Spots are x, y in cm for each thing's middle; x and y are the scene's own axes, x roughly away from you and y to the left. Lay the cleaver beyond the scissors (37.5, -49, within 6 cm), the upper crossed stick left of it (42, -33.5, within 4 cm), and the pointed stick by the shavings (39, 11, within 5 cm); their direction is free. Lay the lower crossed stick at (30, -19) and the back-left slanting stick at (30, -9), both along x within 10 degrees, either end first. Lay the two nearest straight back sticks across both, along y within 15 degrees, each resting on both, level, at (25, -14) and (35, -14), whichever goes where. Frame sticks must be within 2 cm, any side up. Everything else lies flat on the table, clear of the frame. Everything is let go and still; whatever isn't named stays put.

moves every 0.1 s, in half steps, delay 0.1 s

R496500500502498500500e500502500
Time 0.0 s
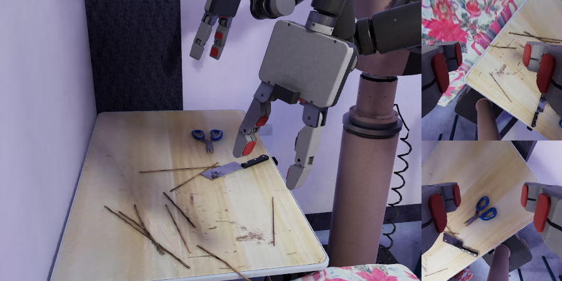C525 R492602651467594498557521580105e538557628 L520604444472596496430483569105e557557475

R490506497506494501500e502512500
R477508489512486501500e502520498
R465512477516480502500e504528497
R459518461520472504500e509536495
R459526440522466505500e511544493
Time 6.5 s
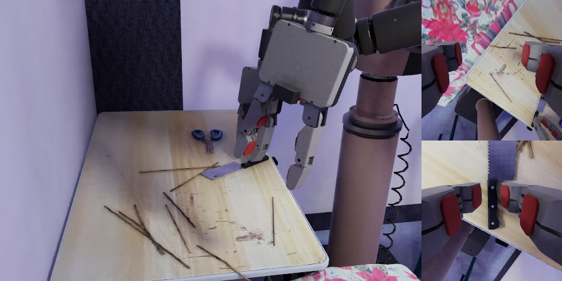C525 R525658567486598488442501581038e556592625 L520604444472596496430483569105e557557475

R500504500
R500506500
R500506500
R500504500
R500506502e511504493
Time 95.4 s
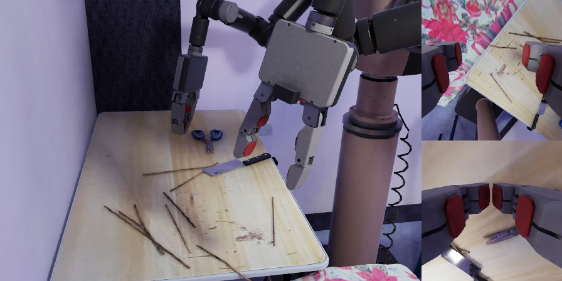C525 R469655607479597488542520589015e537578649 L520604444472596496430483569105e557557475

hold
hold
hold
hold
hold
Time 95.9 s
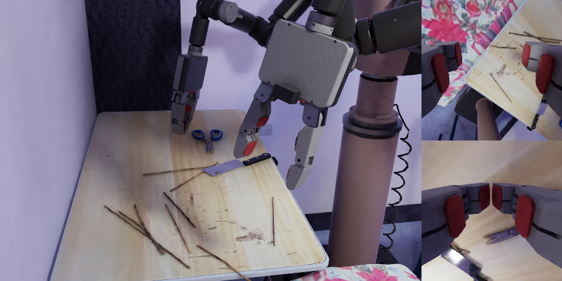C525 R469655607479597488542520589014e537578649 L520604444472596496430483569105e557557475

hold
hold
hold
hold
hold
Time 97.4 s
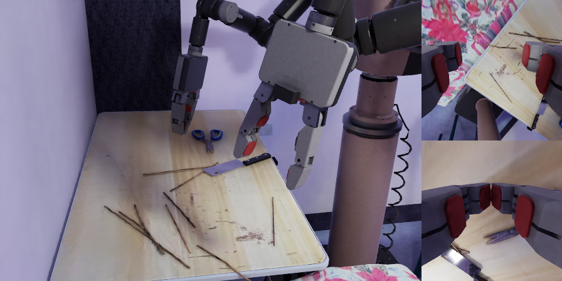C525 R469655605478597487542521588014e538579649 L520604444472596496430483569105e557557475

R492490318460506511500e519528476
R509474277450504510500e524532469
R524462293453504506500e524530473
R525470360468502502500e516520482
R513488445488500501500e507508493
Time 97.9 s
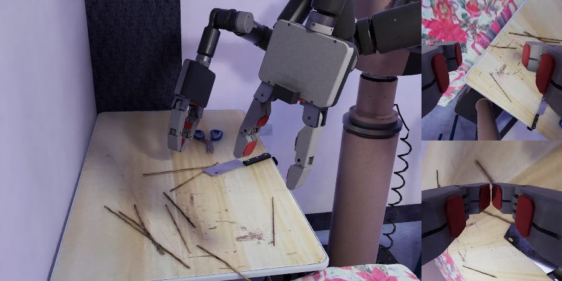C525 R470649560470584455543554572015e542585644 L520604444472596496430483569105e557557475

R503498492
hold
hold
hold
hold
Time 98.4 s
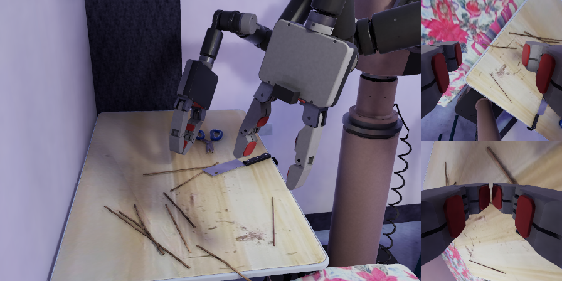C525 R471648555470582452543557570015e543586643 L520604444472596496430483569105e557557475

hold
hold
hold
hold
hold
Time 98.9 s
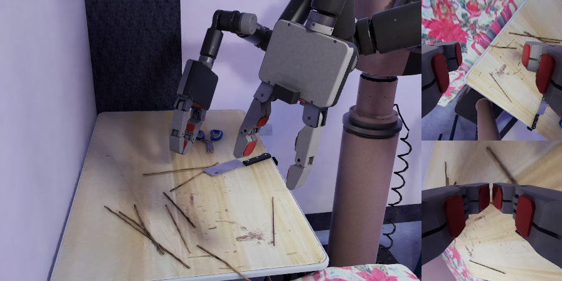C525 R471648555470582452543557570015e543586643 L520604444472596496430483569105e557557475

hold
hold
hold
hold
hold
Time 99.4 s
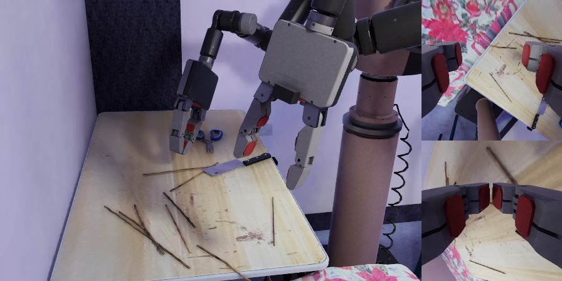C525 R471648555470582452543557570015e543586643 L520604444472596496430483569105e557557475

hold
hold
hold
hold
hold
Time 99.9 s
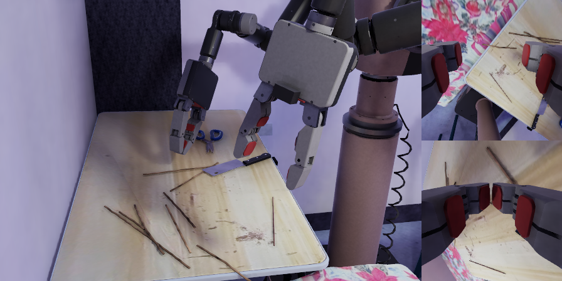C525 R471648555470582452543557570014e543586643 L520604444472596496430483569105e557557475

hold
hold
hold
hold
hold
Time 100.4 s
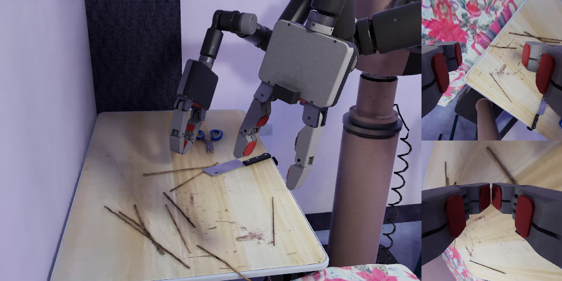C525 R471648555470582452543557570014e543586643 L520604444472596496430483569105e557557475

hold
hold
hold
hold
hold
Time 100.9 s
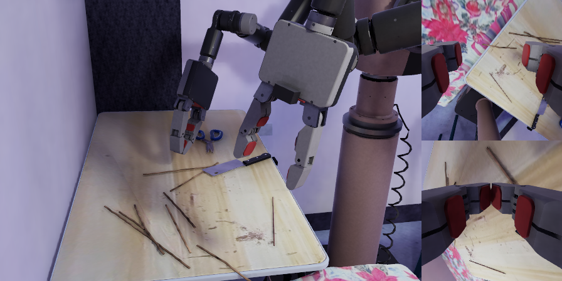C525 R471648555470582452543557570014e543586643 L520604444472596496430483569105e557557475

hold
hold
hold
hold
hold
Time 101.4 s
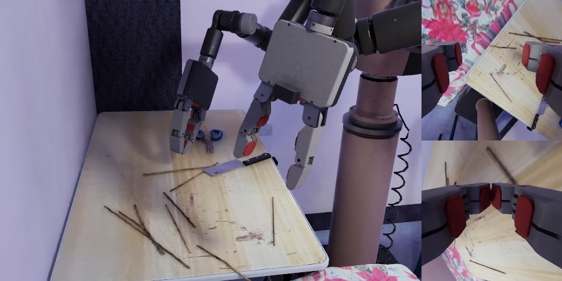C525 R471648555470582452543557570014e543586643 L520604444472596496430483569105e557557475

hold
hold
hold
hold
hold
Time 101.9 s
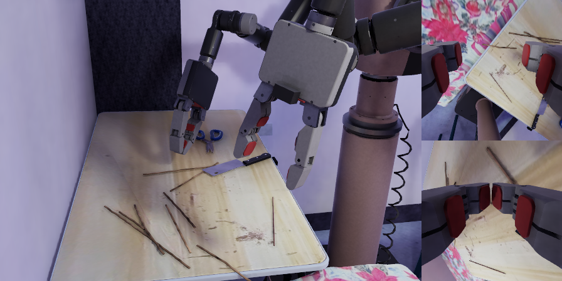C525 R471648555470582452543557570015e543586643 L520604444472596496430483569105e557557475

hold
hold
hold
hold
hold
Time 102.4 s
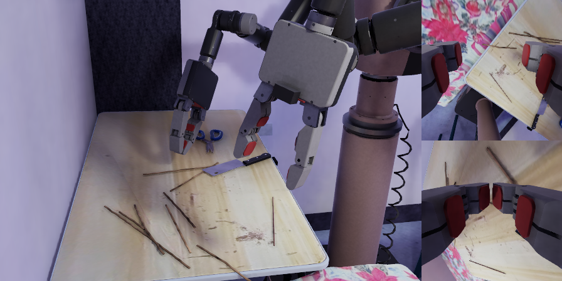C525 R471648555470582452543557570015e543586643 L520604444472596496430483569105e557557475

hold
hold
hold
hold
hold
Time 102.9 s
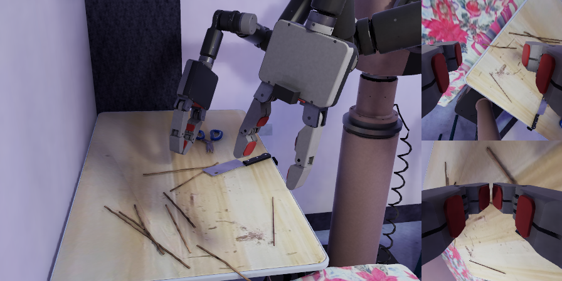C525 R471648555470582452543557570015e543586643 L520604444472596496430483569105e557557475

hold
hold
hold
hold
hold
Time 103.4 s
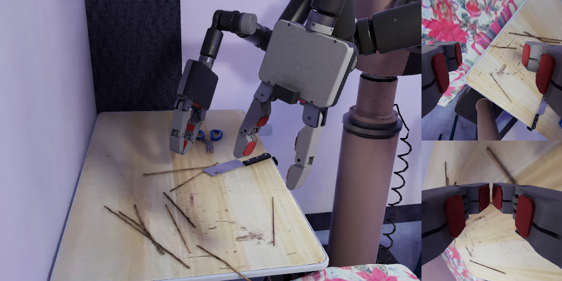C525 R471648555470582452543557570015e543586643 L520604444472596496430483569105e557557475

hold
hold
hold
hold
hold
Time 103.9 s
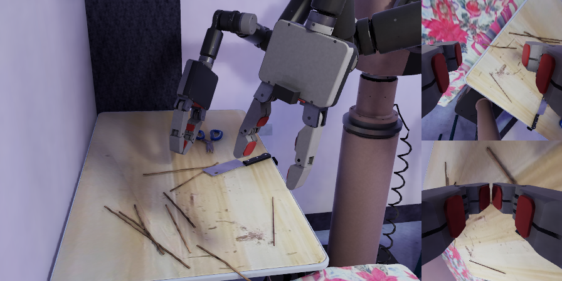C525 R471648555470582452543557570014e543586643 L520604444472596496430483569105e557557475

hold
hold
R504512500498500500521
R506524501498500500521
R506530503500500500508
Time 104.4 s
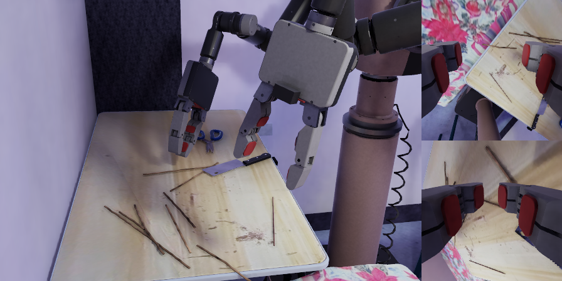C525 R471650555470582452543557570033e544587643 L520604444472596496430483569105e557557475

R506528503
R505528505500500498505
R505530505
R506528503
R507526505
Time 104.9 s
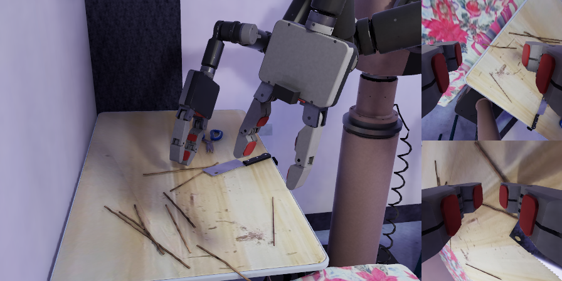C525 R472657556470582451544557569035e546590645 L520604444472596496430483569105e557557475

R505524509
R503516506
R502506502
R496500501500504500500
R489500505500508500500
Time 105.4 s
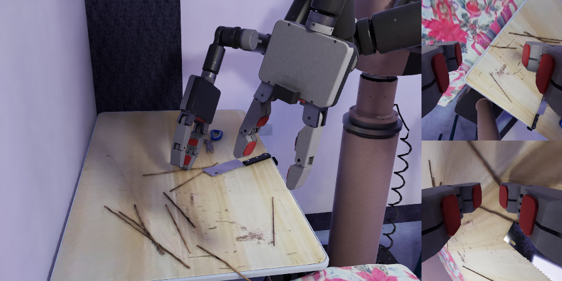C525 R472660557470582451544557569035e548592646 L520604444472596496430483569105e557557475

R483500510500512500500
R478502513500518500500
R476502513500520500500
R478502513500518500500
R478500513500518500500
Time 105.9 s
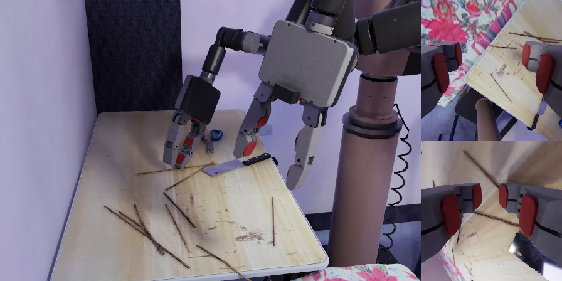C525 R467661560463582456554557562035e549593644 L520604444472596496430483569105e557557475

R478500513502520500500
R478502513502520500500
R478502513500518500500
R476500513500518500500
R476500513500520500500
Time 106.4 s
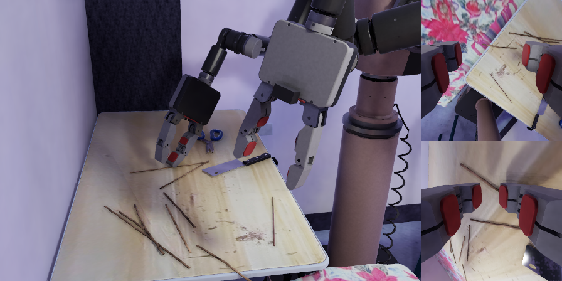C525 R461661564456582464564557551035e550593640 L520604444472596496430483569105e557557475

R478502513500520500500
R478502513500518500500
R478502513500518500500e489486493
R476500515500520500500e487482494
R476500517502518500500
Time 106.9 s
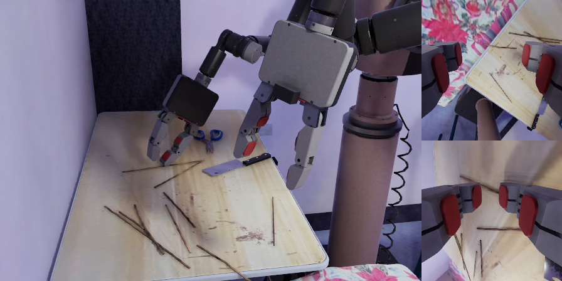C525 R455660567450582472573557538035e549591636 L520604444472596496430483569105e557557475

R482500512502514500500
R487500506500510500500
R494500503500506500500
R498500504
R494486499e483484510
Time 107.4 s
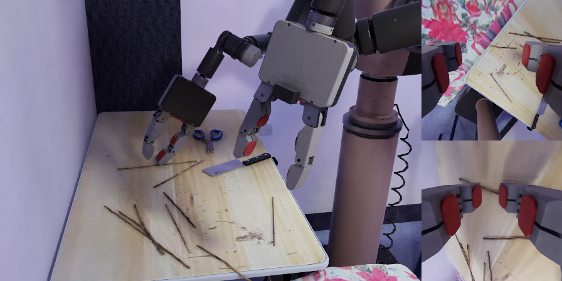C525 R451661569447582478576557530035e548588634 L520604444472596496430483569105e557557475

R492472497e477476509
R492440501
R496418501
R496446498
R498484498
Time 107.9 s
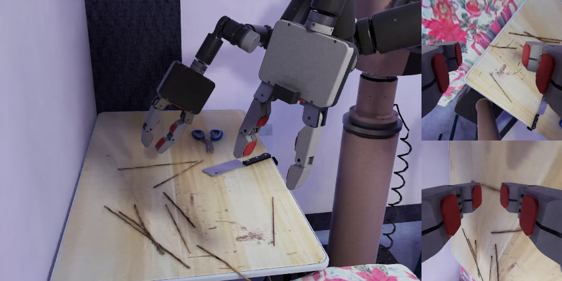C525 R450649570448583479577556530035e544583635 L520604444472596496430483569105e557557475

hold
hold
hold
hold
hold
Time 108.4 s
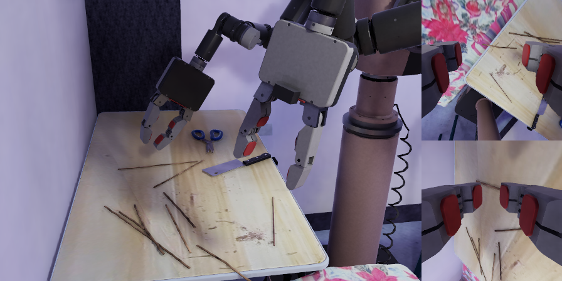C525 R450648570447582478577557530036e543582635 L520604444472596496430483569105e557557475

hold
hold
hold
hold
hold
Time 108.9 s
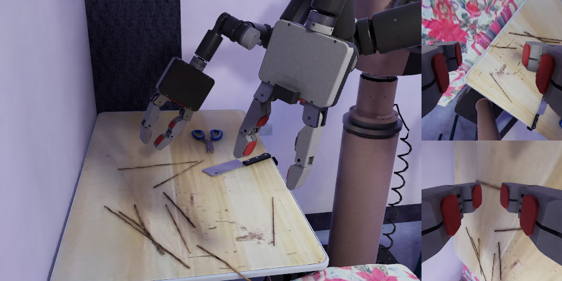C525 R450648570447582478577557530035e543582635 L520604444472596496430483569105e557557475

hold
hold
hold
hold
hold
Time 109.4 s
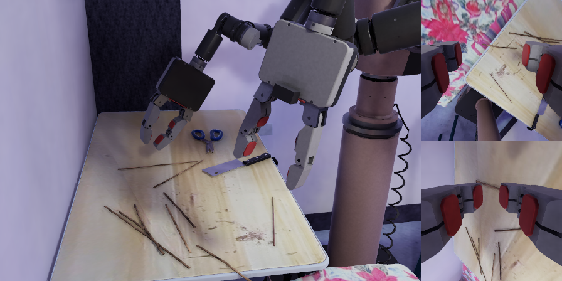C525 R450648570447582478577557530035e543582635 L520604444472596496430483569105e557557475

hold
hold
hold
hold
hold
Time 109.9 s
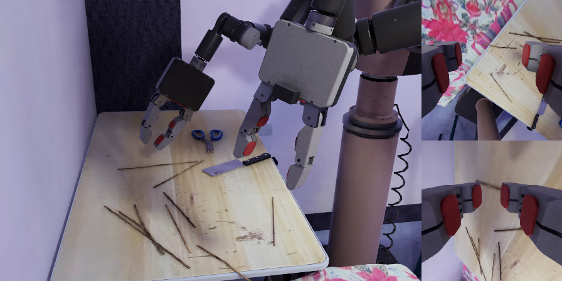C525 R450648570447582478577557530036e543582635 L520604444472596496430483569105e557557475

hold
hold
hold
hold
hold
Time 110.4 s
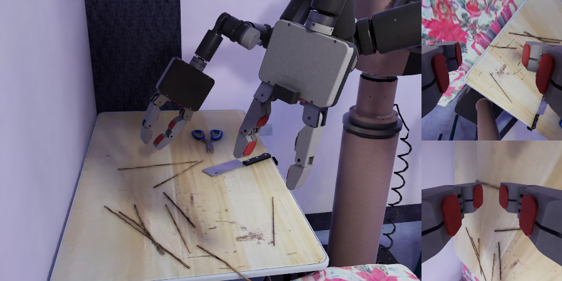C525 R450648570447582478577557530035e543582635 L520604444472596496430483569105e557557475

hold
hold
hold
hold
hold
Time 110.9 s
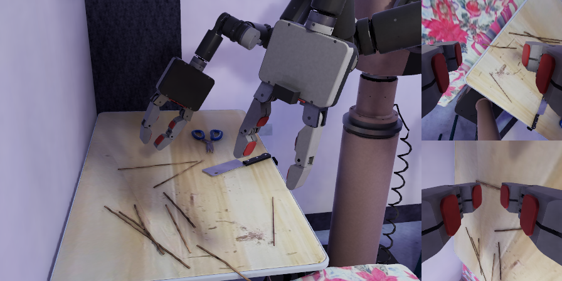C525 R450648570447582478577557530036e543582635 L520604444472596496430483569105e557557475

hold
hold
hold
hold
hold
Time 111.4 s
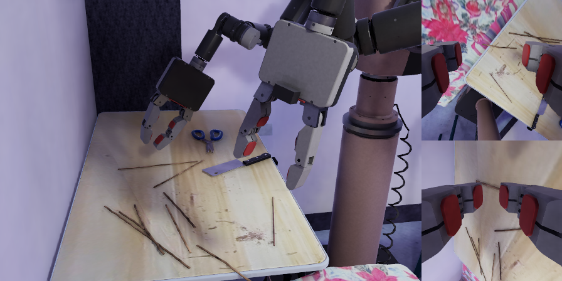C525 R450648570447582478577557530034e543582635 L520604444472596496430483569105e557557475

hold
hold
hold
hold
hold
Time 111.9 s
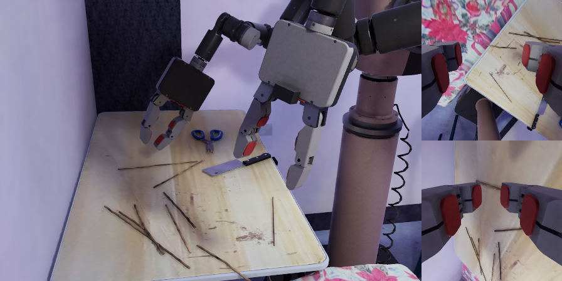C525 R450648570447582478577557530037e543582635 L520604444472596496430483569105e557557475

hold
hold
hold
hold
hold
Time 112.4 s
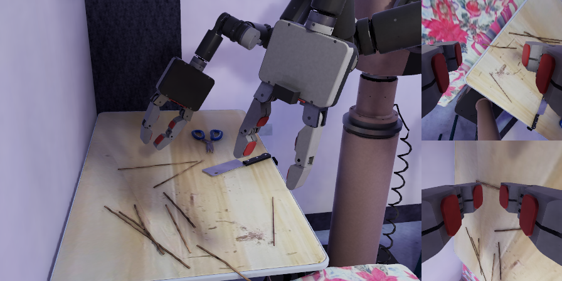C525 R450648570447582478577557530034e543582635 L520604444472596496430483569105e557557475

hold
hold
hold
hold
hold
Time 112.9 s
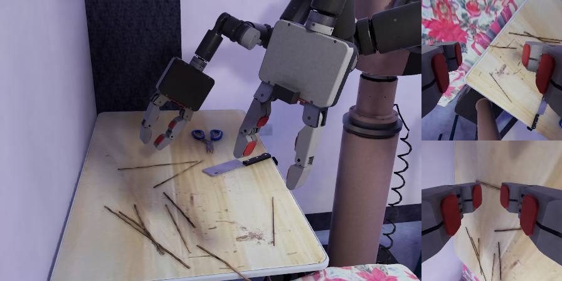C525 R450648570447582478577557530037e543582635 L520604444472596496430483569105e557557475

hold
hold
hold
hold
hold
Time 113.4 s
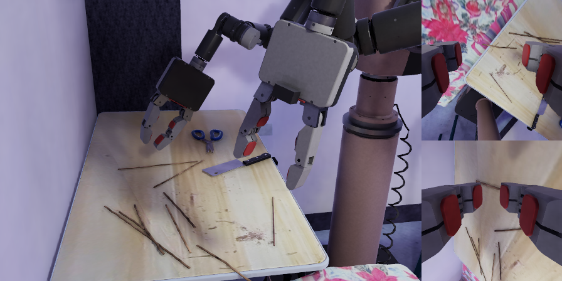C525 R450648570447582478577557530034e543582635 L520604444472596496430483569105e557557475

hold
hold
hold
hold
hold
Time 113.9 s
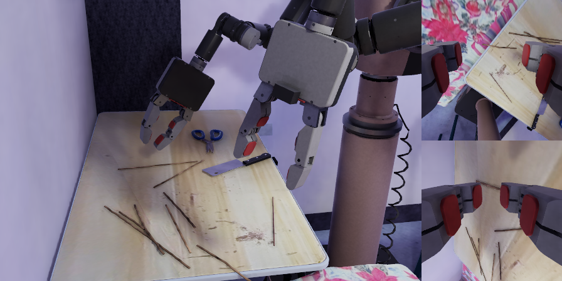C525 R450648570447582478577557530037e543582635 L520604444472596496430483569105e557557475

hold
hold
hold
hold
hold
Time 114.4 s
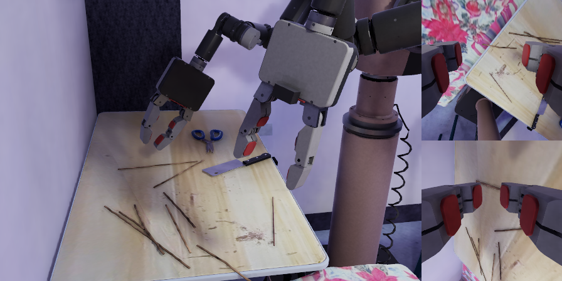C525 R450648570447582478577557530035e543582635 L520604444472596496430483569105e557557475

hold
hold
hold
hold
hold
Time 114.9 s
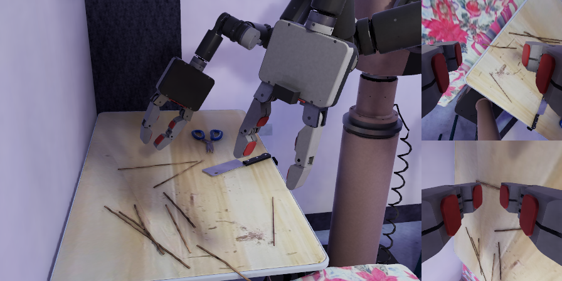C525 R450648570447582478577557530036e543582635 L520604444472596496430483569105e557557475

hold
hold
hold
hold
hold
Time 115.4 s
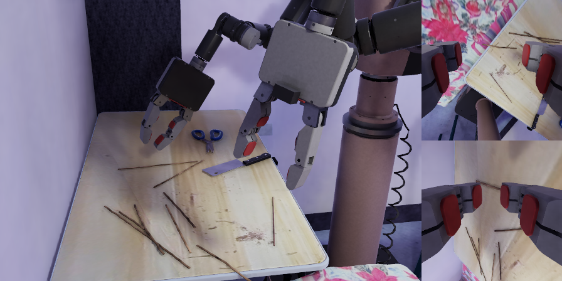C525 R450648570447582478577557530035e543582635 L520604444472596496430483569105e557557475

hold
hold
hold
hold
hold
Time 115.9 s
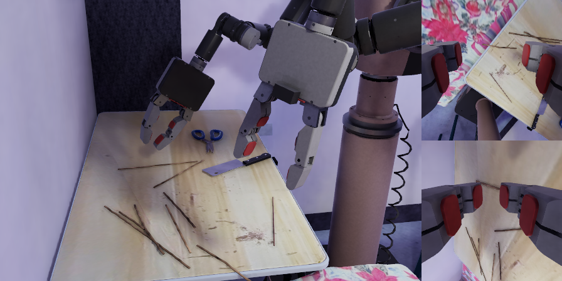C525 R450648570447582478577557530036e543582635 L520604444472596496430483569105e557557475

hold
hold
hold
hold
hold
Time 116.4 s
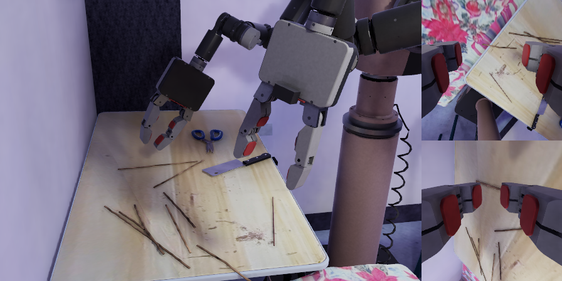C525 R450648570447582478577557530036e543582635 L520604444472596496430483569105e557557475

hold
hold
hold
hold
hold
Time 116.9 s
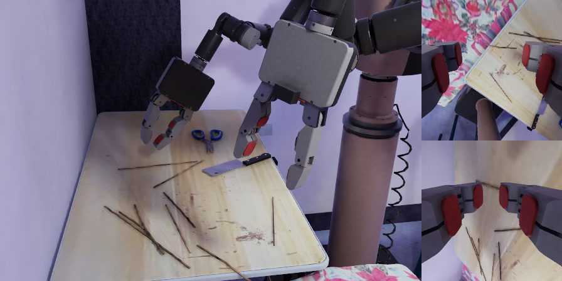C525 R450648570447582478577557530035e543582635 L520604444472596496430483569105e557557475

hold
hold
hold
hold
hold
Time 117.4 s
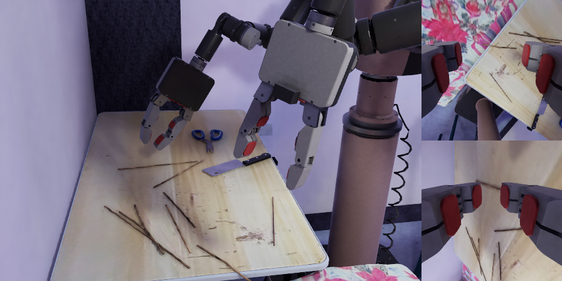C525 R450648570447582478577557530036e543582635 L520604444472596496430483569105e557557475

hold
hold
hold
hold
hold
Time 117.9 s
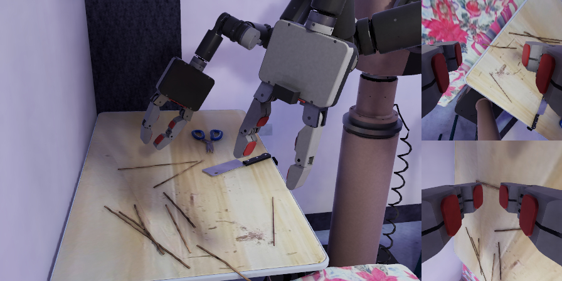C525 R450648570447582478577557530035e543582635 L520604444472596496430483569105e557557475

hold
hold
hold
hold
hold
